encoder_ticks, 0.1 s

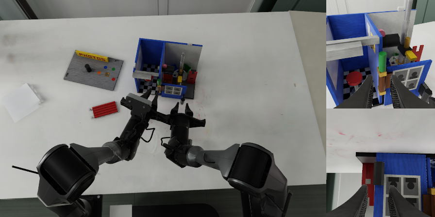R joints 63 117 -55 -87 55 -38, 334 -46 72, 85 -14 -50, 17 99 1, 25. L joints -47 103 -32 -24 -54 6, 358 55 143, 89 -39 -25, -40 -91 -1, 20. Camera 4 38 957, 35 -2 -94, -3 -100 1
2765,3375,1426,1059,2677,1617,25,1518,3215,1689,1775,1429,2119,20

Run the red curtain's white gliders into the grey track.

2771,3373,1426,1074,2680,1609,25,1518,3215,1689,1775,1429,2119,19
